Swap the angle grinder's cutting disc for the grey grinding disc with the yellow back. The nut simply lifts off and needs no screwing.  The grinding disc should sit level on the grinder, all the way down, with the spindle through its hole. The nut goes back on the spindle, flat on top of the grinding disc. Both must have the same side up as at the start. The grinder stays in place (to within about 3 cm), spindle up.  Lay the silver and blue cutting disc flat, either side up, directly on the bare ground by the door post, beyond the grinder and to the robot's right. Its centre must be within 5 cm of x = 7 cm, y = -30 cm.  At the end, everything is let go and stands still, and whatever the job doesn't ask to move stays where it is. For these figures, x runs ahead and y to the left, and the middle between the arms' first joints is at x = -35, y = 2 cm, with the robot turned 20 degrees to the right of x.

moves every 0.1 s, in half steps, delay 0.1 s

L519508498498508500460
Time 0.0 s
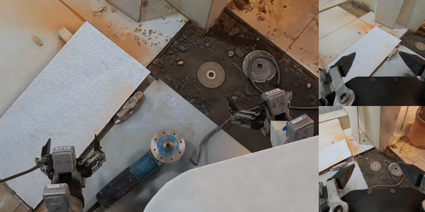C576 R550740319468558575592501538101e613665187 L451740292492559580599501510102e464664146

L540518494498514502460
L567530492496524501460
L586538488494530501474e443502508
L597542488492534500485e439508516
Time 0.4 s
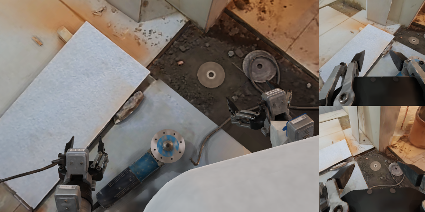C576 R550740319468558575592501538101e613665187 L461744290501561579600502497057e460664147

L605546487492538500494
L607548488492538500500
L603548485491538502500
L605548486491538502500
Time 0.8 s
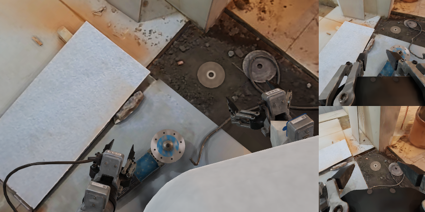C576 R550740319468558575592501538101e613665187 L482753288521565573596502471047e450667152

L604550489494538501500
L588554500494534501500
L571558511493530503500
L545548520496524501500
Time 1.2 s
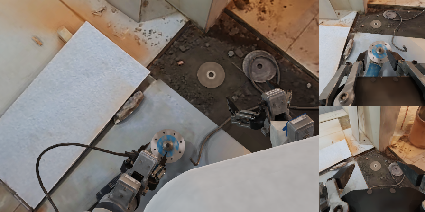C576 R550740319468558575592501538101e613665187 L501763287537569562585501448047e445675161

L528538520496518501500
L510522512498508502500
L503508503
L503502497
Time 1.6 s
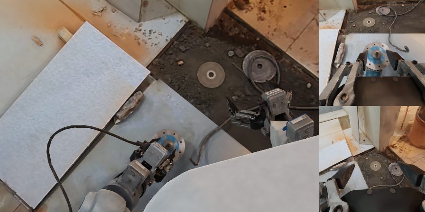C576 R550740319468558575592501538101e613665187 L506769290543571556579500439047e443681169

L504500499
L504502499
hold
hold
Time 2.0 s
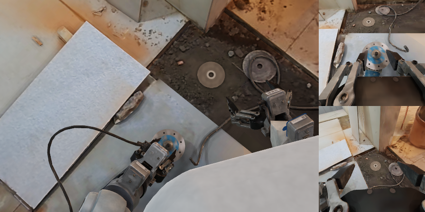C576 R550740319468558575592501538101e613665187 L506770290543571556579500439047e443681169

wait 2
L500510500
L500518502
L498520502
L497512503
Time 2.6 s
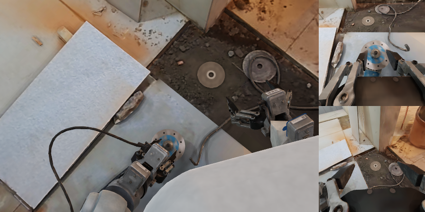C576 R550740319468558575592501538101e613665187 L507772289543571556579500439047e444682170

L500512502
L499512504
L499516504
L497516503
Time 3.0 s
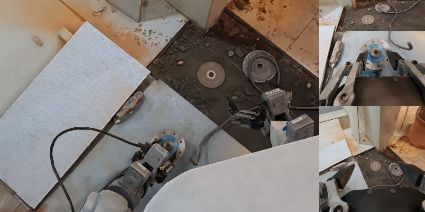C576 R550740319468558575592501538101e613665187 L507774290543571556579500439047e444683171

L497510503
L498504502
hold
hold
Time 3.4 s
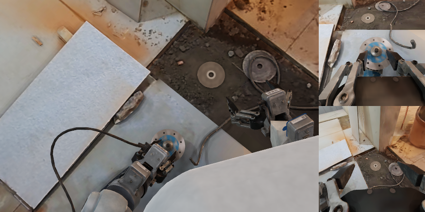C576 R550740319468558575592501538101e613665187 L507776290543571556579500439047e445683171

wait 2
L500500502500500500460
L500500502500500500460
L500500502500500500465
L500500500500500500474
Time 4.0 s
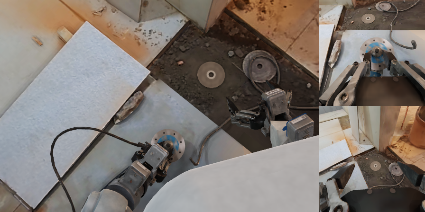C576 R550740319468558575592501538101e613665187 L506776290543571556579500439027e445683171

L500500500500500500474
L500500500500500500474
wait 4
L500494500
L500486500
L500472500
L498462498
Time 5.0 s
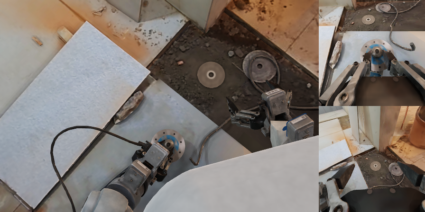C576 R550740319468558575592501538101e613665187 L507774290543571556579500439027e444683171

L490448492
L483440486
L458448465
L439458448
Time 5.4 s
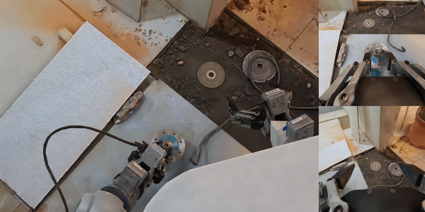C576 R550740319468558575592501538101e613665187 L504764288543571556579500439027e441678167

L422478434
L419486430
L426496435
L436498444
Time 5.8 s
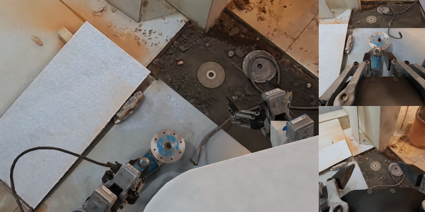C576 R550740319468558575592501538101e613665187 L489760276543570556579500439027e431664158

L453498459
L466500468
L483500484
L491500492
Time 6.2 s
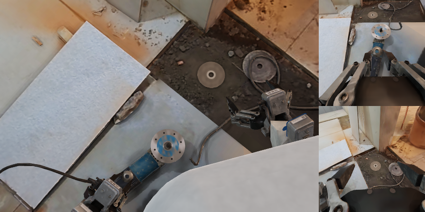C576 R550740319468558575592501538101e613665187 L481759269543570556579500439027e427656154

hold
hold
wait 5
R468520489498490500500e498512510
R390570460495464497500e494540536
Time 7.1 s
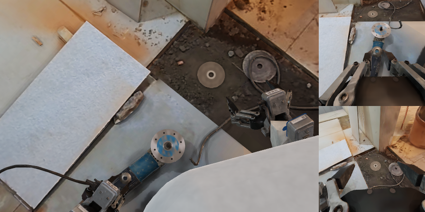C576 R549741319467558574592501540101e613666188 L480759268543571556579500439027e426655154

R308622412489434494500e490568565
R282650370486416489500e488578585
R317642359488420487500e488568585
R391600395492446488500e491546561
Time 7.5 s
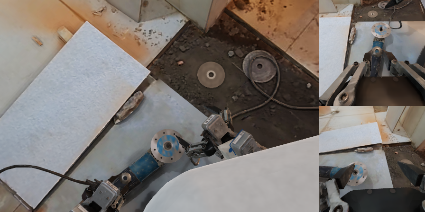C576 R513763300441565549564500577101e611676199 L480759268543571556579500439027e426655154

R459546451495476495500e496518528
R492512488498494500500
hold
hold
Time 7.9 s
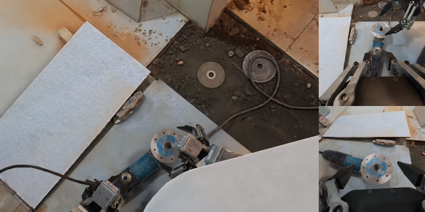C576 R504773290436568536550500587101e610681206 L480759268543571556579500439027e426655154

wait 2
R502510502
R502518502
R502522500
R500514500
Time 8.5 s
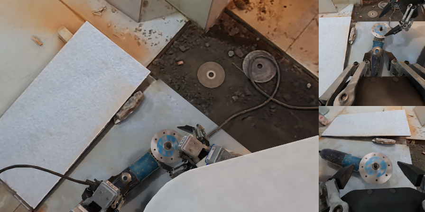C576 R504775291436568536549500587101e610682206 L480759268543571556579500439027e426655154

R498512498
R498512500e507504514
R498514500e509504516
R498516498
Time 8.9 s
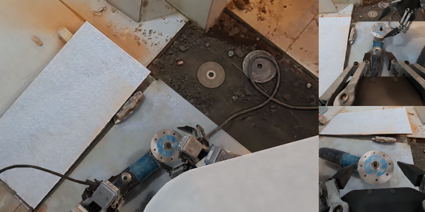C576 R504777291436568536550500587101e609683208 L480759268543571556579500439027e426655154

R499512496
R500506498
hold
hold
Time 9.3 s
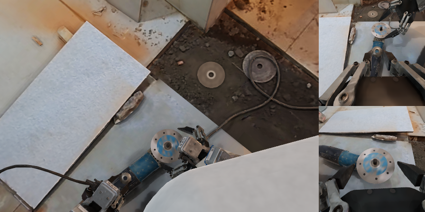C576 R504779291436568536549500587101e610683209 L480759268543571556579500439027e426655154

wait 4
R498500500500500500460
R498500500500500500460
R500500500500500500460
R502500498500500498460
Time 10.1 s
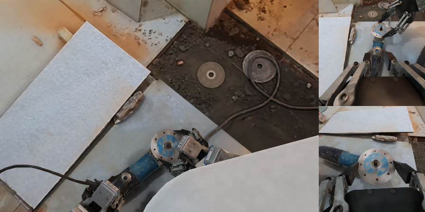C576 R504779291436568536549500587083e610683209 L480759268543571556579500439027e426655154

R500500498500500498460
R500500500500500500460
hold
hold
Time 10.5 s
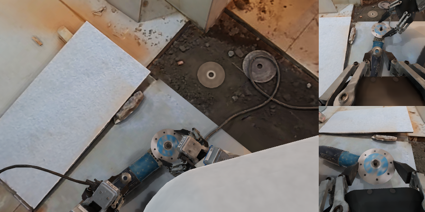C576 R504779291437568536549500587083e610683209 L480759268543571556579500439027e426655154

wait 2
R500492498
R500486500
R500470502
R501460504
R508454522502504500490
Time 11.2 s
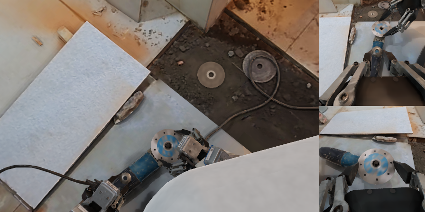C576 R504776290437569536549500587083e611682208 L480759268543571556579500439027e426655154

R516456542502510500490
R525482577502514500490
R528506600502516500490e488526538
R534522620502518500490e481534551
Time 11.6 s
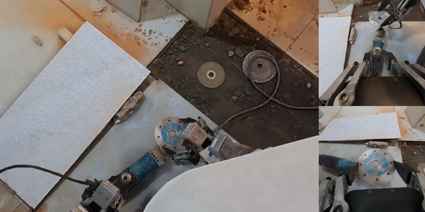C576 R508771300439568540556501583083e610683209 L480759268543571556579500439027e426655154

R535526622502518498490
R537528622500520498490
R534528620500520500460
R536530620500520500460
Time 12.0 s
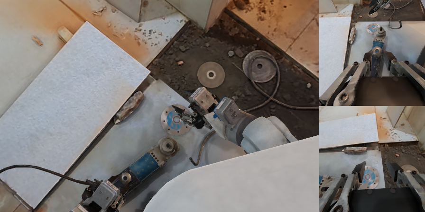C576 R514775324445568548566500575047e605689219 L480759268543571556579500439027e426655154

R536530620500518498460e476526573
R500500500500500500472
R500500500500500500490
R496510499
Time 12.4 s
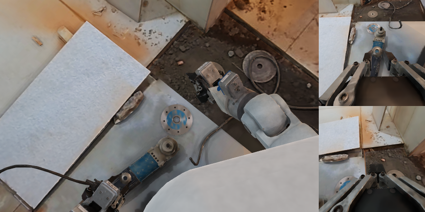C576 R518778337449568552572500570000e602693228 L480759268543571556579500439027e426655154

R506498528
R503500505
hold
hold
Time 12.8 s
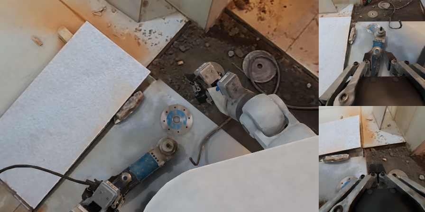C576 R518779338449568553572501569000e602693229 L480759268543571556579500439027e426655154

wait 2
R490506500500476500540
R478512499500452500540
R478516499502444498540
R472520486502442498540
R481520463499442494540
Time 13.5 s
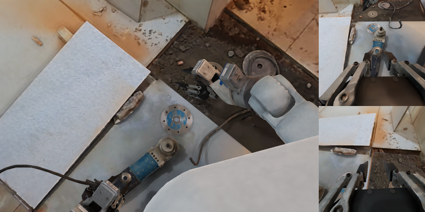C576 R513781337434567534546501589045e608692243 L480759268543571556579500439027e426655154

R493518454498442489540
R497512444498442489531
R500510441501444488518
R502512441501458486508
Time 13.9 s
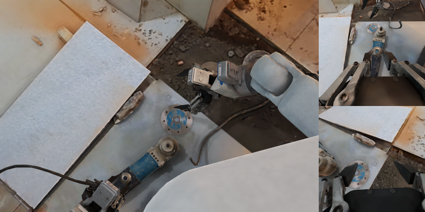C576 R511784326430572504506500600092e611689258 L480759268543571556579500439027e426655154

R499512445501470486500
R497516448501484486500
R496518460502494488500
R497520467502498490500
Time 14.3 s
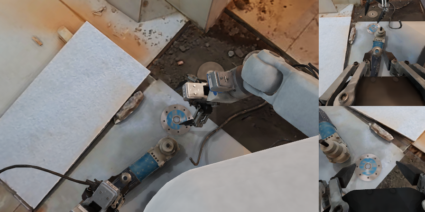C576 R511787316439579493488500599097e612688262 L480759268543571556579500439027e426655154

R500522473500500490500
R495518483501500494500
R497514487
R500508492
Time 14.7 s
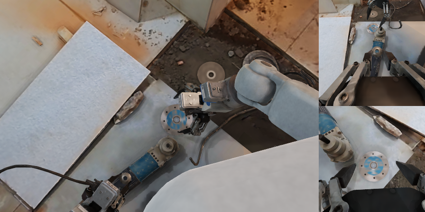C576 R511791312443582494488500599097e612688260 L480759268543571556579500439027e426655154

R501504496
hold
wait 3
R500510498
R500520498
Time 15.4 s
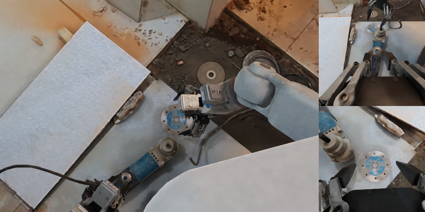C576 R511792311443582494488499599097e612689260 L480759268543571556579500439027e426655154

R502516498
R502512500
R502512502
R502514500
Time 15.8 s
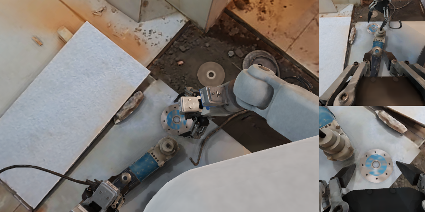C576 R511795310443582493488500599097e610689260 L480759268543571556579500439027e426655154

R502514502
R502514502
R502514502
R502508500
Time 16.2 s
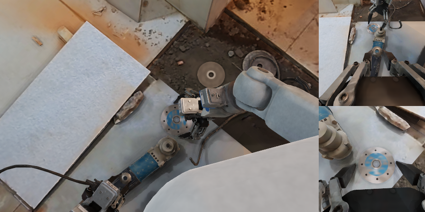C576 R511798310443582493488500599097e609690260 L480759268543571556579500439027e426655154

hold
hold
hold
R500500502500500500460
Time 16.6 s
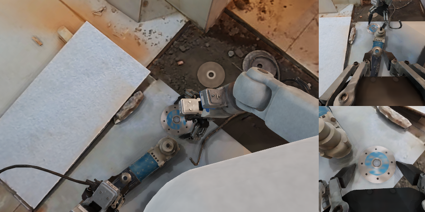C576 R512799310443582493488500599097e609690260 L480759268543571556579500439027e426655154

R500500502500500500460
R502502502500500500460
R504504499500500498460
R504504499500500498460
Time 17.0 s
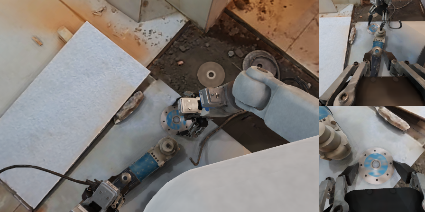C576 R511798310442581493488499599083e609690260 L480759268543571556579500439027e426655154

R504504499500500498460
R504504499
R504504499
R504504499
R504504499
R504504499
R504504499
R504504499
R504504499
R504504499
R504504499
R504504499
R504504499
R504504499
R504500501
R504494501
R503488503
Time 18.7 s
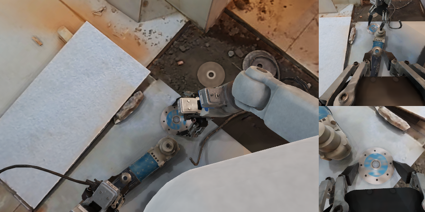C576 R511798311443582494488499599083e609690261 L480759268543571556579500439027e426655154

R500482502
R496486501
R498492502
R498496500
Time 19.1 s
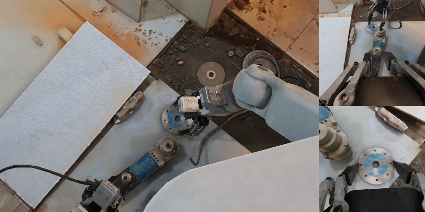C576 R511796311444583494488499599083e610690261 L480759268543571556579500439027e426655154

R498494500
R498494500
hold
hold
hold
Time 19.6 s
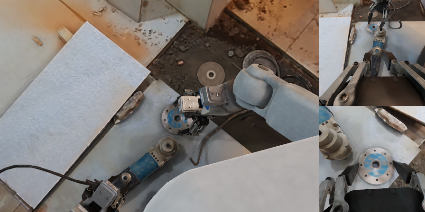C576 R511796311443582494488499599083e610690261 L480759268543571556579500439027e426655154

R501500523500504502490
R505498544500508500490
R510498578500526498490
R507496593500542500490
R510498598502548500490
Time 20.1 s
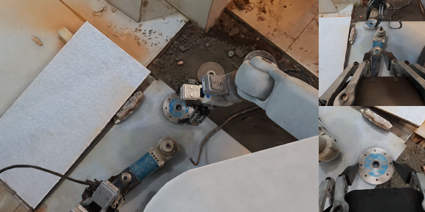C576 R513795322443582500501500600083e608690262 L480759268543571556579500439027e426655154

R512500597500548500490
R517502596500548500490
R522504599500548500490
R531510596500548500490
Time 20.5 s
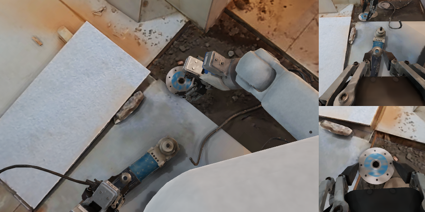C576 R515795342447582520535500594083e602693260 L480759268543571556579500439027e426655154

R535514593500548500490
R540518590500548500490
R543522587500548500490
R538532569500544500490
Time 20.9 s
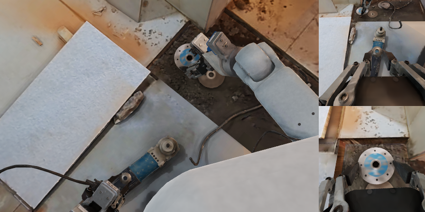C576 R522798360456582537565500576083e592696259 L480759268543571556579500439027e426655154

R530540549500540500490
R518536522498522500490
R508526510498506500490e501494525
R507512508e512494521
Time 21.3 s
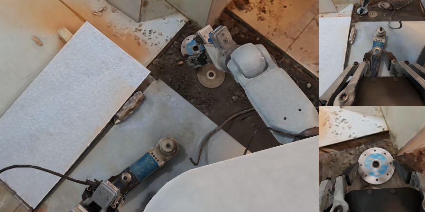C576 R527804369465582546580500561083e584698261 L480759268543571556579500439027e426655154

R503506503
R498502500
hold
hold
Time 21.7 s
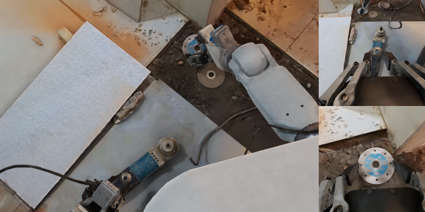C576 R528805369465582546580500560083e585697263 L480759268543571556579500439027e426655154

R498500502500500500515
R498500502500500500515
R500500502500500500513
R500500500500500500505
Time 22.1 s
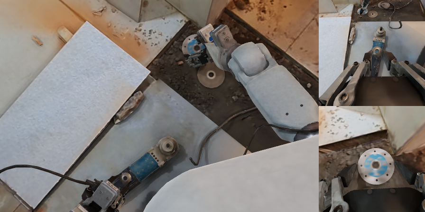C576 R528805370465582546580500561094e585697263 L480759268543571556579500439027e426655154

hold
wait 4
R500488498
R500476498
R510472482505500503500
